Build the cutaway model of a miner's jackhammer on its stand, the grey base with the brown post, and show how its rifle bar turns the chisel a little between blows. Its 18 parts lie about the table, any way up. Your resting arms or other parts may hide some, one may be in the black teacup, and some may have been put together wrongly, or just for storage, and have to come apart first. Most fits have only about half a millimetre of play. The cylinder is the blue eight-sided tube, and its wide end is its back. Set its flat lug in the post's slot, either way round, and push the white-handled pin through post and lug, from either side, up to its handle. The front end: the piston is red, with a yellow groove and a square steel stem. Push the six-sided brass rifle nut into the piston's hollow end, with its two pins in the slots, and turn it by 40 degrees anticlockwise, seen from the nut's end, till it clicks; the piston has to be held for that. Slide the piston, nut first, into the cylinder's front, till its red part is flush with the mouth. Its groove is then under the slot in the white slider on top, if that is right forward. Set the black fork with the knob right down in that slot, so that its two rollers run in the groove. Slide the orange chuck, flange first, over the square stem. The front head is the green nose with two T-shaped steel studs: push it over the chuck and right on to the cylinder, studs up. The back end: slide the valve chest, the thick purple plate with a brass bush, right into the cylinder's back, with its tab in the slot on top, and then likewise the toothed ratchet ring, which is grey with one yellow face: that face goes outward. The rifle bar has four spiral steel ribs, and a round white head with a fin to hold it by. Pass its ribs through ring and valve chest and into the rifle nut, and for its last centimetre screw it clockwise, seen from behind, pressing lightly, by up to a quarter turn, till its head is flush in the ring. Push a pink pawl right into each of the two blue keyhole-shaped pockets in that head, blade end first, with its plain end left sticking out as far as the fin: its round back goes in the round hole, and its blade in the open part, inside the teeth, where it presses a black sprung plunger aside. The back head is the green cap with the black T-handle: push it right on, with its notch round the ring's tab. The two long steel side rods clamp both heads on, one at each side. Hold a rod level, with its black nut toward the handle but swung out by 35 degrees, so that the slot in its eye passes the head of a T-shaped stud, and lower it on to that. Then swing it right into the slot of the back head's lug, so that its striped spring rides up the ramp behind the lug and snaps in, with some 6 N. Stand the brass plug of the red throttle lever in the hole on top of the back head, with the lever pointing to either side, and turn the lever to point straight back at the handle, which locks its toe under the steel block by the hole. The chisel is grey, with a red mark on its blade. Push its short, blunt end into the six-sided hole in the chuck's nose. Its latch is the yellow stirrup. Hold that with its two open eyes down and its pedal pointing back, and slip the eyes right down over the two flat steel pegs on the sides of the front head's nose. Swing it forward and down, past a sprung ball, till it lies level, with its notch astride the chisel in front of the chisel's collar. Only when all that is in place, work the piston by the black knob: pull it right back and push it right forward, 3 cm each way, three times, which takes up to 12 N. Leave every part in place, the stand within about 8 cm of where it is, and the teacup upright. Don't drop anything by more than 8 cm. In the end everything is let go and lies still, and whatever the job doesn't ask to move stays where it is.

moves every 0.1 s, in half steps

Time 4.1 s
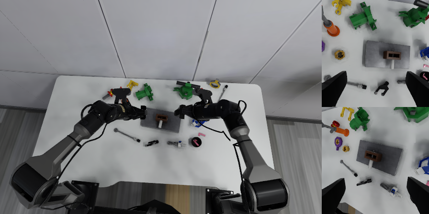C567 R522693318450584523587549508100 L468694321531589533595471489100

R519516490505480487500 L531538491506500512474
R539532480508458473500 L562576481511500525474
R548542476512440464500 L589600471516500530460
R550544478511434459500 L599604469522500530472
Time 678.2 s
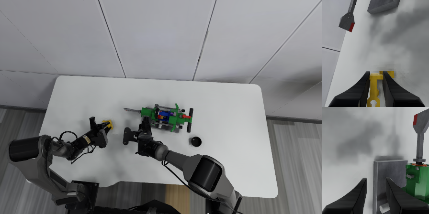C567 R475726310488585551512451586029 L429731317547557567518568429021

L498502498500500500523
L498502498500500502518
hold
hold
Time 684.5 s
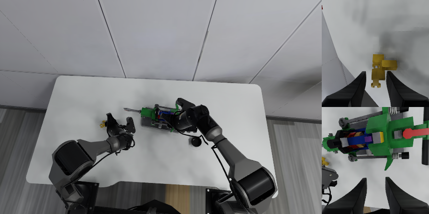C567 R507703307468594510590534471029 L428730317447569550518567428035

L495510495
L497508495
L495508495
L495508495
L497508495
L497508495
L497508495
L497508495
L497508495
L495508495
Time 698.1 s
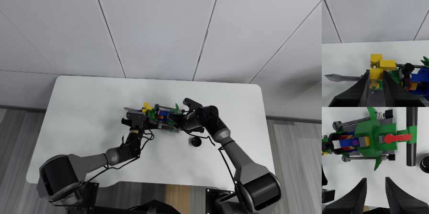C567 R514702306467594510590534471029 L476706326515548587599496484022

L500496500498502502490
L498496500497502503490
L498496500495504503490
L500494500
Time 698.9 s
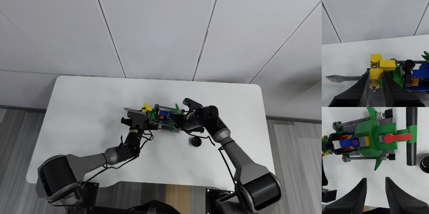C567 R514702306467594510590534471029 L476707326516551585598501481022

L502492500
L502492500
L502492500
L502494500
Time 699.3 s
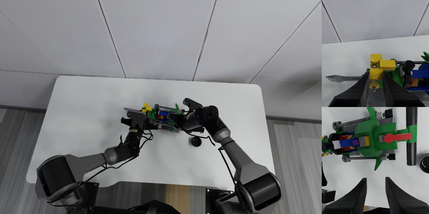C567 R514702306467594510590534471029 L476706326516551585598500481022

L502494500
L502496500
L502496500
L502496500
L502496500
L502496500
L502496500
L502496500
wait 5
L500502502
hold
L498504502
L498504500
L498506500
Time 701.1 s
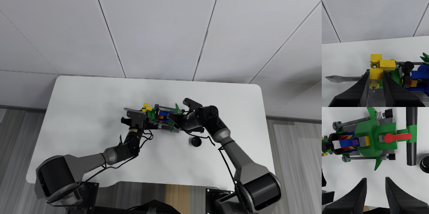C567 R514702306467594510590534471029 L476706326517551584598499481022

L500508500
L498508500
L498510500
L498512500
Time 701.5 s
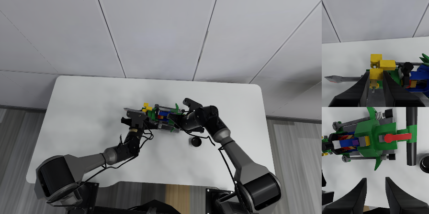C567 R514702306467594510590534471029 L476706326517551585598498482022

L498514500
L496516499
L496518499
L494522499
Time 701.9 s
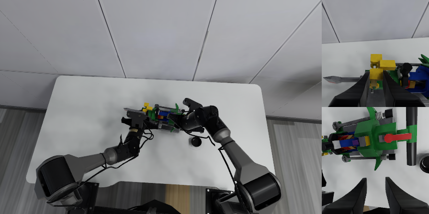C567 R514702306467594510590534471029 L477706326518550585598497481022

L494524499
L494524499
L492524498
L492524498
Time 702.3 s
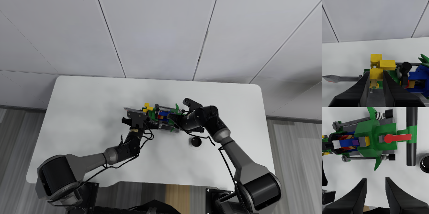C567 R514702306467594510590534471029 L477706326518550585598497481022

L492526498
L490530498501498506490
L500500500500500500490
hold
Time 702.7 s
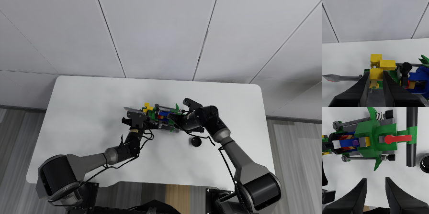C567 R514702306467594510590534471029 L477706326518549585598496482022

L500504500
L500504500
L498504500
L498500500
L498498500
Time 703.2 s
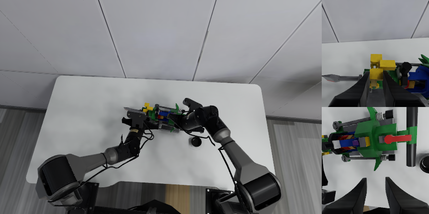C567 R514702306467594510590534471029 L477706326518550585598496481022

L497496497505500503490
L493496496511498505490
L489496493518498504490
L486500491522498503490
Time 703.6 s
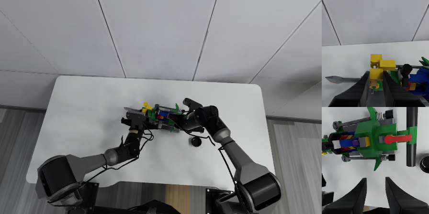C567 R514702306467594510590534471029 L476705326517545588598497482022

L488506491516500502490
L492510492512500503490
L495514495505502503490
L497516495503502505490
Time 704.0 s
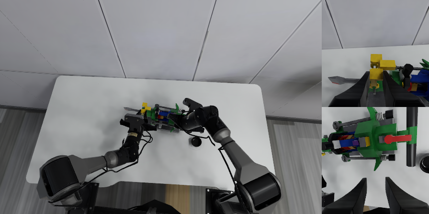C567 R514702306467594510590534471029 L475704325517540590598497483022

L497518495
L497518497
L497518497
L497516497
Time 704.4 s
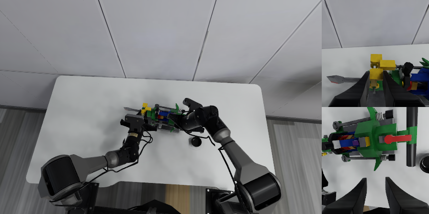C567 R514702306467594510590534471029 L475705325518540590598497482022

L497514497
L495512497
L495512497
L495512497
L497512497
L497512497
L495512497
L497510497
L497510497
L497510497
L497510497
L497512497
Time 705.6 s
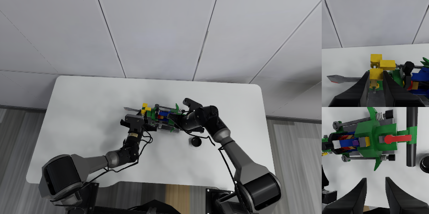C567 R514702306467594510590534471029 L475706325517540590598497482022

L497510497
L498506498
L498504498
hold
L498504498
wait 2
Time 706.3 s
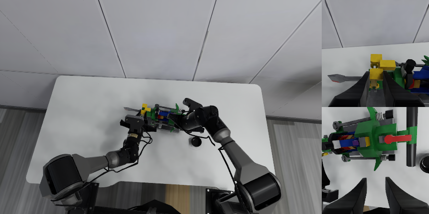C567 R514702306467594510590534471029 L474707325517540590598499482022

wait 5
L502500500
L503500503
L505500503
L505498503
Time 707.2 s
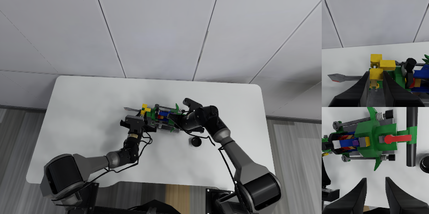C567 R514702306467594510590534471029 L474707325517540590598500482022

L507498504
L509498504
L509498504
L509498504
L507496504
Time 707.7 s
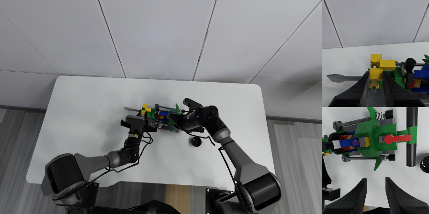C567 R514702306467594510590534471029 L475708325517540590598500482022

L507496504
L506496501
L506496501
L505496503
L505496503
L505496503
L505496503
L505496503
L505496503
L503496503
L503498503
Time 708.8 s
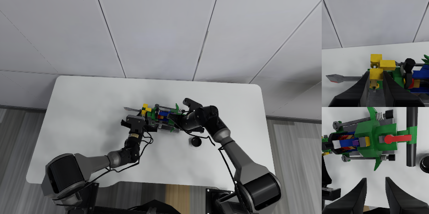C567 R514702306467594510590534471029 L475708325517540590598500482022

L504498501
L504496501
L503496503
L502498502
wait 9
L502498500498500500490
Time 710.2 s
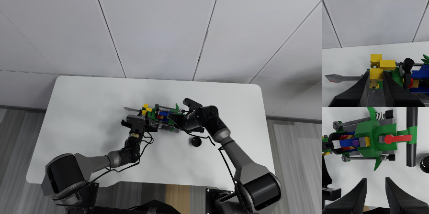C567 R514702306467594510590534471029 L476708325517540590598500481022

L502500500496500501490
L500502502492500500490
L499502504489500502490
L497504503488500499490
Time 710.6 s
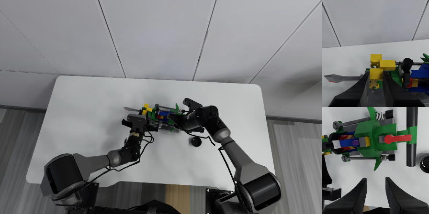C567 R514702306467594510590534471029 L476708326517543589598500481021

L500500500500500500490
L500500500500500500490
hold
hold
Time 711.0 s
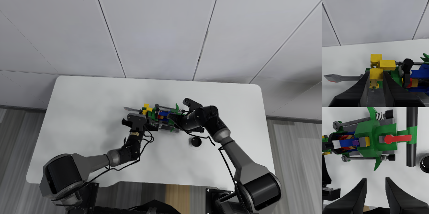C567 R514702306467594510590534471029 L476708326517544588598500481022

L498500502498500502490
hold
L498500502494500501490
L496498501492500500490
L496498501492500500490
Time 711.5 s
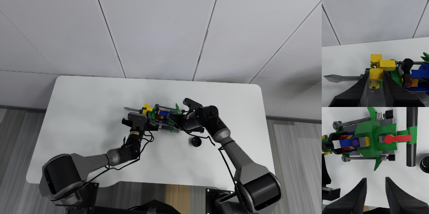C567 R514702306467594510590534471029 L476708326517546587598501480021

L496498501492500500490
L496498501494498499490
L494498501494498499490
L494498501
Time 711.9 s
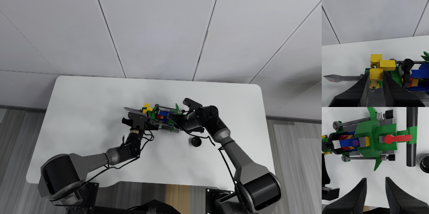C567 R514702306467594510590534471029 L477708326517549586598501480022

L494498499
L494498499
L494498499
L494498499
L494498499
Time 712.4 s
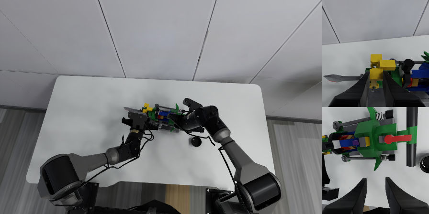C567 R514702306467594510590534471029 L476708326517549585598501480022

L496498499
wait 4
L498502498
L498504498
L498504500
L496506499
L496508499
L496508499
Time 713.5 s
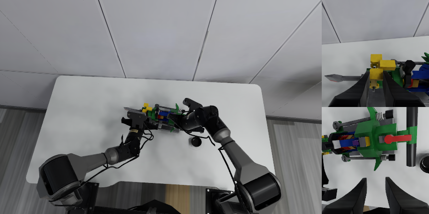C567 R514702306467594510590534471029 L476707326517549585598500481022

L496510499
L498512498
L498514498
L496516499
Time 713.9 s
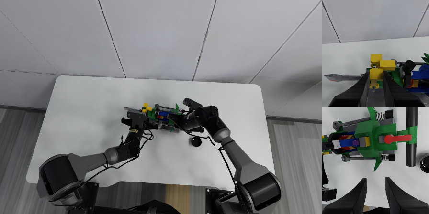C567 R514702306467594510590534471029 L476707326517549585598499481022

L496518499
L496520499
L496522499
L496522499
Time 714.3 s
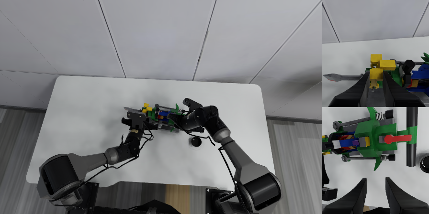C567 R514702306467594510590534471029 L476708326517549585598498481022

L496524499
L500500500500500500490
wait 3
L498502500
hold
L496502499
L496502499
L494504499
L494506499
L494508499
L495508497
